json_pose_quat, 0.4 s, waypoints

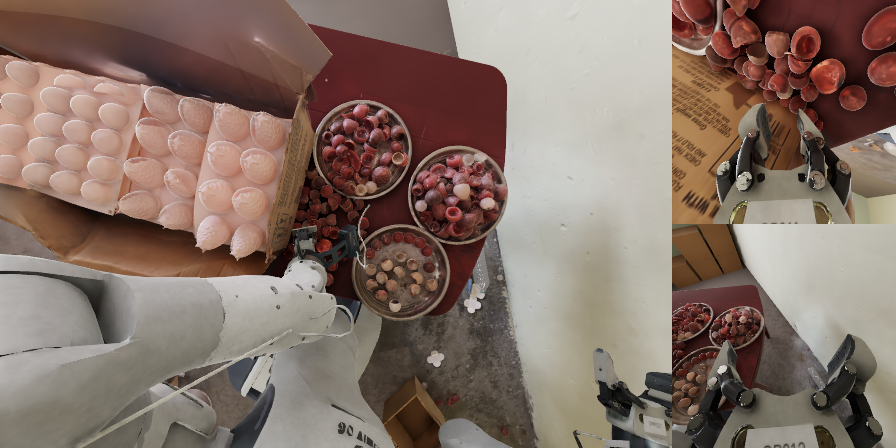R 456 -350 297, 92 25 -29, 25 -97 -2, 126. L 304 232 73, 28 27 -92, -67 -63 -39, 37. Camera 389 200 704, -3 -2 -100, 53 -85 0
{"right": {"position": [0.456, -0.350, 0.297], "rotation": [0.083, -0.798, -0.097, -0.589], "gripper": 0.126}, "left": {"position": [0.304, 0.232, 0.073], "rotation": [0.184, -0.900, 0.388, -0.076], "gripper": 0.037}}

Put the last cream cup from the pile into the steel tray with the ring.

{"left": {"position": [0.307, 0.236, 0.063], "gripper": 0.030}}
